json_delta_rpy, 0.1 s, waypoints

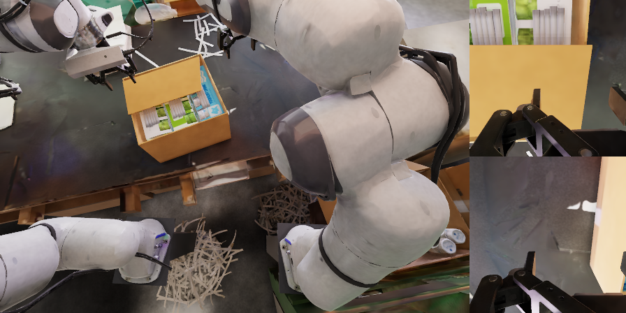R 617 -47 310, -1 -1 -100, -41 91 0, 88. L 481 342 309, -1 2 -100, -42 91 2, 72. Camera 43 -70 825, 35 5 -94, 4 -100 -4

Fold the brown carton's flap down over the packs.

{"right": {"position": {"x": -0.8, "y": -0.2, "z": -0.7}, "rotation": {"roll": 0.5, "pitch": -0.3, "yaw": 0.4}, "grip": 1.00}, "left": {"position": {"x": -45.9, "y": 25.0, "z": 26.9}, "rotation": {"roll": -0.8, "pitch": 0.0, "yaw": -0.2}, "grip": 1.00}}
